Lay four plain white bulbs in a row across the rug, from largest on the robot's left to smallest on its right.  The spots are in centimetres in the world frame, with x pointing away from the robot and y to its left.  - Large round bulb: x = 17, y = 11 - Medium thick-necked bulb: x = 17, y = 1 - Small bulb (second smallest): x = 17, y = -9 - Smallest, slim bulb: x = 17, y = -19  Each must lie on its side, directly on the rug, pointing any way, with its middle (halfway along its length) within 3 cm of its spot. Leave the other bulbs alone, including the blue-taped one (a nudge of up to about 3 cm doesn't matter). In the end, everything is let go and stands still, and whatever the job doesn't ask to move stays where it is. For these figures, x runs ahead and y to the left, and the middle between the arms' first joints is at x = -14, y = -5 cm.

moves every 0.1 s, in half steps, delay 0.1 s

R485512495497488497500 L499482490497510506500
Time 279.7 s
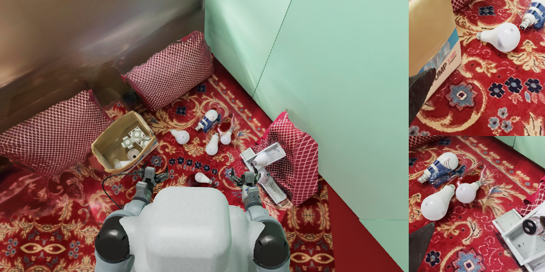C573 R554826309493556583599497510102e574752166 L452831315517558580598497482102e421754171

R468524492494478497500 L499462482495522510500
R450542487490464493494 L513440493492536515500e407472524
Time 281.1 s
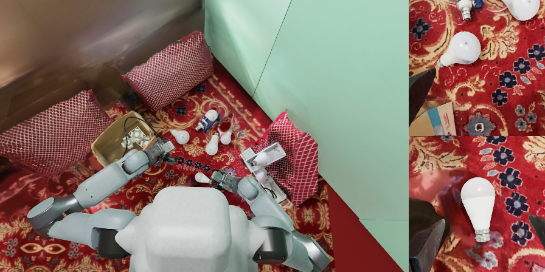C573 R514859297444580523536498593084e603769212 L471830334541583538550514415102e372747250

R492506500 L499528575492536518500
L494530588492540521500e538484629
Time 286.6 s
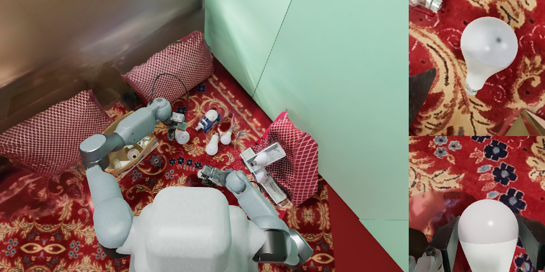C573 R508861306447580530548499588054e592776213 L473858361520598495474500404102e406745302

R617528547500550500490
R612540544500550500490
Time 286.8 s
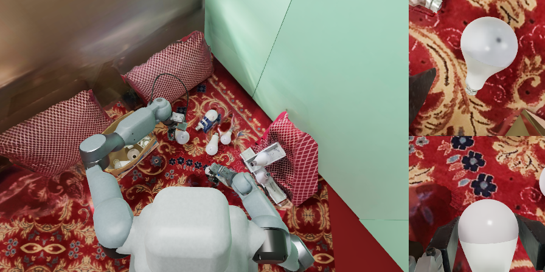C573 R519863312453579539563498578054e590775208 L473858361520598495474500404102e406745302

R581552525499538499490
R550556513497526500490
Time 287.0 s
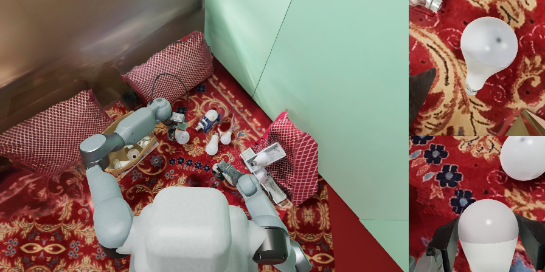C573 R529867315460579546573498568054e587776205 L473858361520598495474500404102e406745302

R520550504497512500490
R513546499
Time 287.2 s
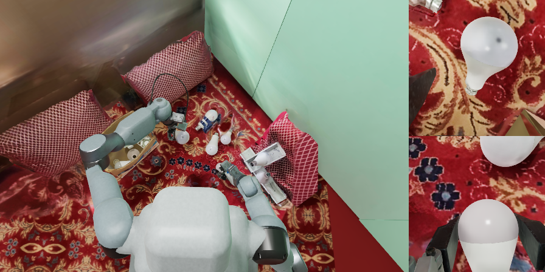C573 R530872315462580547577499564054e585777204 L473858361520598495474500404102e406745302

R506526503500500500514
R500514500500500500513
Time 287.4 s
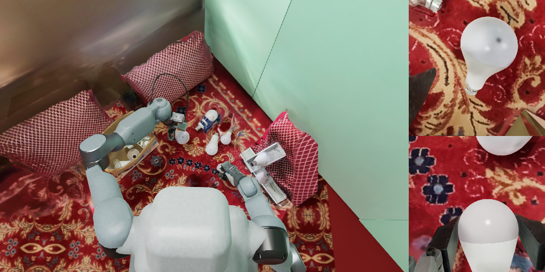C573 R531875315462580547577499564055e584778205 L473858361520598495474500404102e406745302

R499504501500500500510e490504498
hold
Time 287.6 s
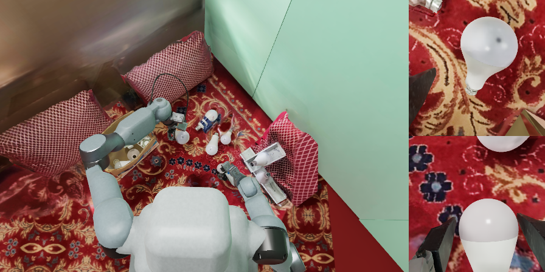C573 R531876316462580547577499564065e583778205 L473858361520598495474500404102e406745302

hold
R503504497
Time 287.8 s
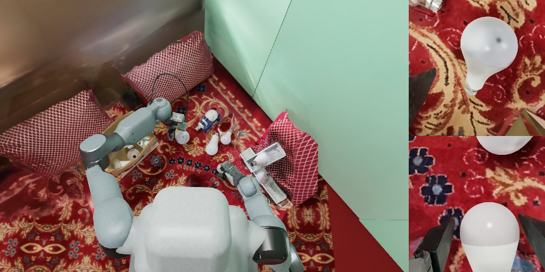C573 R531875316462580547577499564065e583778205 L473858361520598495474500404102e406745302

R502504496
R501504499
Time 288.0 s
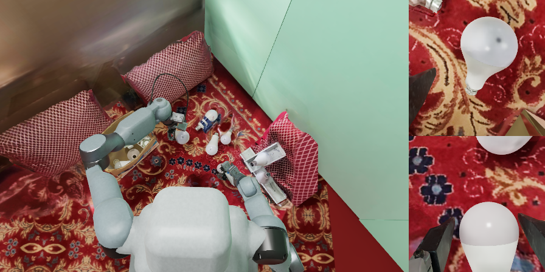C573 R531875316462580547577499564065e583778205 L473858361520598495474500404102e406745302

hold
hold
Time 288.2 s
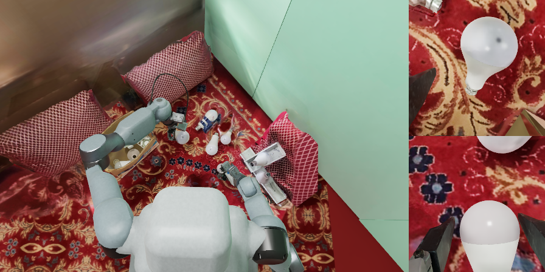C573 R531876315462580547577499564065e583778205 L473858361520598495474500404102e406745302

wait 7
R509478486 L506516497
R519456474 L513534493
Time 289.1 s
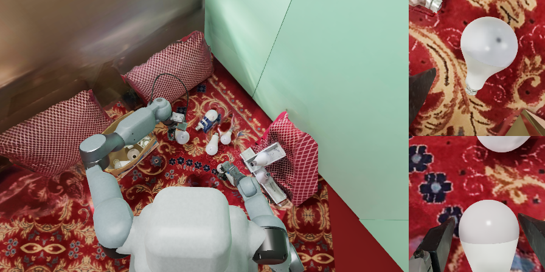C573 R531875315462580547577499564065e584777203 L473858361520598495474500404102e407746302

R529436467499486493500 L517562489
R531426469499474484500 L517582489
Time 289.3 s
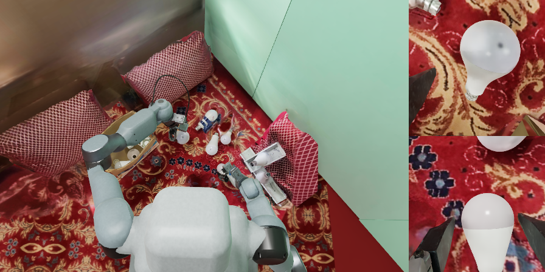C573 R534870311462581545575499566065e588774202 L476864360521598495473501404102e410748302

R529426487501464477500 L510574490
R514436492499456476500 L504558493
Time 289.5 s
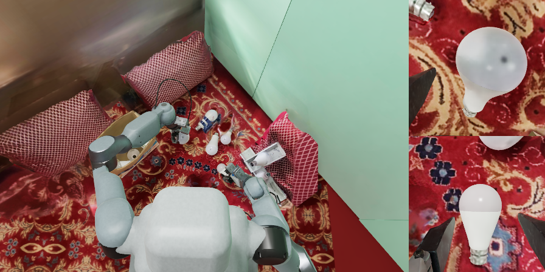C573 R539863309464584540566493575065e596770204 L478871358521598494473500404102e413751302

R511446523500454473507 L501542501
R507454543500454473507 L503536500
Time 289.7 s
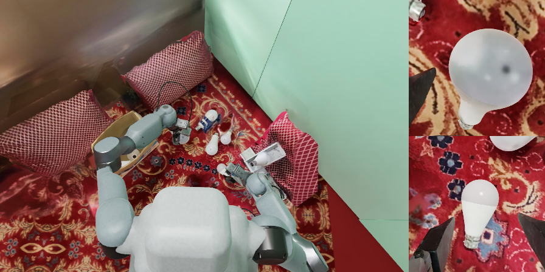C573 R541858310466588533552488585067e604767211 L478875359520598495473500404102e416753302

R499468558500454473509 L500520500499498501466
R499482561500454473505e514504618 L497508500499498501466
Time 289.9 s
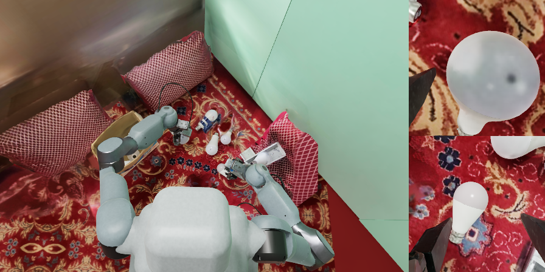C573 R541854316470591527536484592073e608767223 L478878359520598494474500404094e418754302

R496496561500454473507e495510614 L499502499500500500474
R494502561498456472505 L500502500500500500488
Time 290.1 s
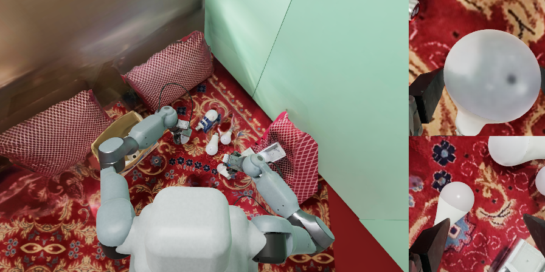C573 R541853320474594524522482596075e609767232 L478878359520598494474500404080e419754302

R492506562498456472506 L500502500500500500488
R494506563497454473500 L500502500500500500488
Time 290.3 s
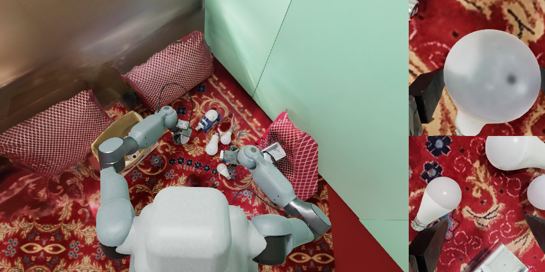C573 R540853328481596519500481598080e607767246 L478878359520598494474500404080e419754302

R496508561497456473506e463502601 L501486499
R496506564498456472500e456500593 L501470499
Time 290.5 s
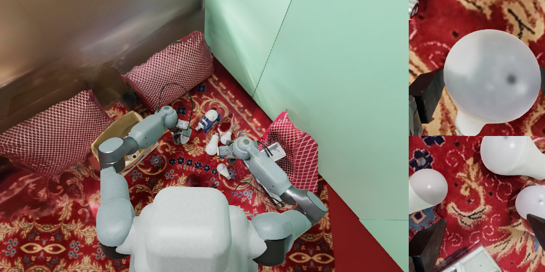C573 R540854335488598515482483597082e604767257 L478877358520598494474499404080e418754302

R494508558497456473506 L503446503
R496506561498456472500 L506430503
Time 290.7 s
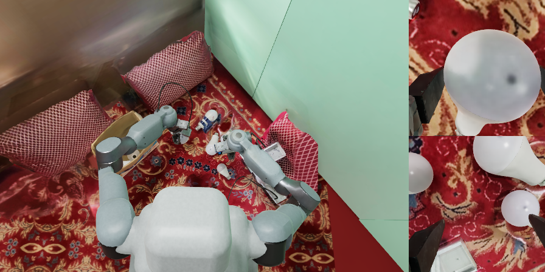C573 R538854341495599513465486593086e599767266 L477873358519598494473499404080e415752302

R499508561498456472500 L508436503
R498508559498456472500 L513448502
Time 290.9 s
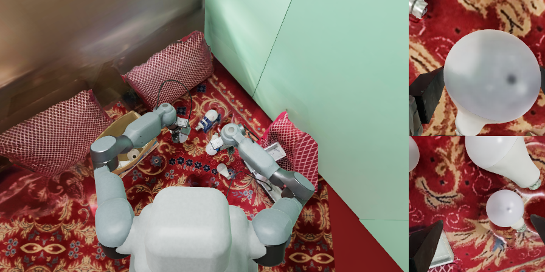C573 R538854347503599512449491586088e594765274 L477866359519598495473500404080e412749302

R500508550498466474500e463468578 L511472498
R500506538498474480500e472466564 L508488500e497506494
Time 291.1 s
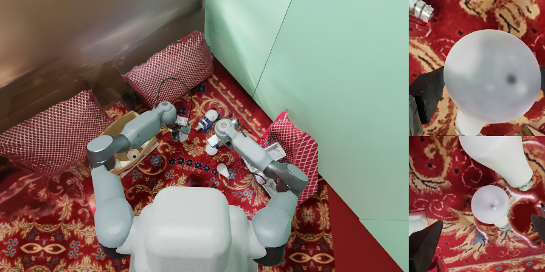C573 R537855352510599513438496578088e590763282 L477863359519598494473500404080e410748302

R506504521498484489500 L504498499e500510494
R505502506
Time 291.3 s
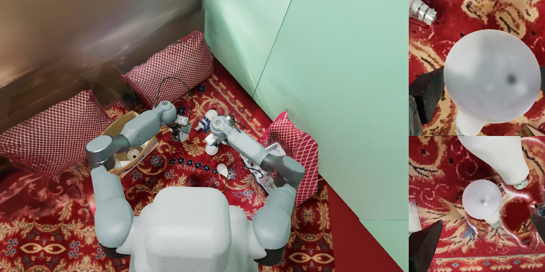C573 R537855355514598513433500574088e588761286 L478863358520598494473500404080e410749302

R504504499
R500502497
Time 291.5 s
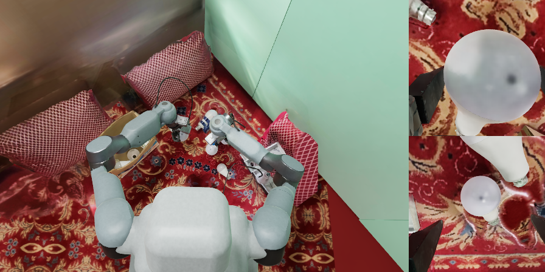C573 R538855356514598513433500574088e588760287 L478863358520598494473500404080e410749302

hold
R499502496
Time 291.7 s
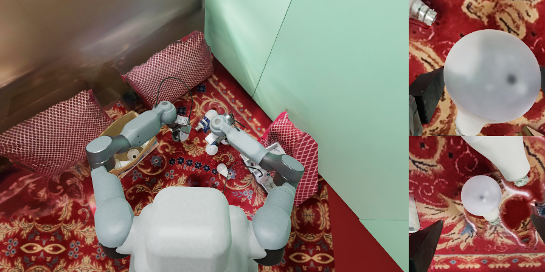C573 R538855356514598513433500574088e588760287 L478863358520598494473500404080e410749302

R499502496
R499502496
R499502496
R499502496
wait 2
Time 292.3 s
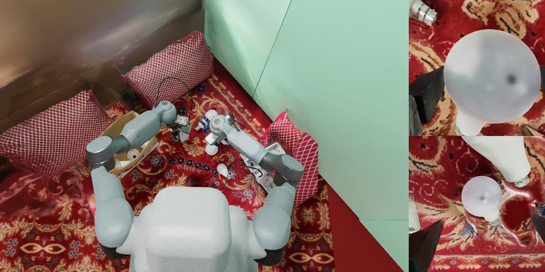C573 R538855355514598512433500574088e588760287 L478863358520598494473500404080e410749301

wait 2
L494498476500510500490
L486494450500520500490
L473492413500536500490
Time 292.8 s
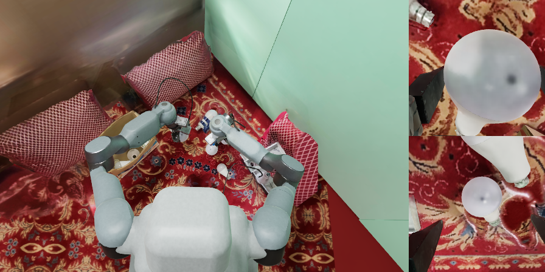C573 R538855355514598512433500574088e588760287 L476862355520598493468500405080e406748300

L470490389500546500490
L470488374499550499490
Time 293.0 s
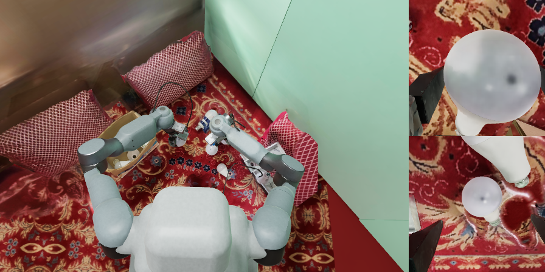C573 R538855355514598512433500574088e588760287 L472862345518598491454500411080e400746297

L473488372499552499490
L469492373499552499490
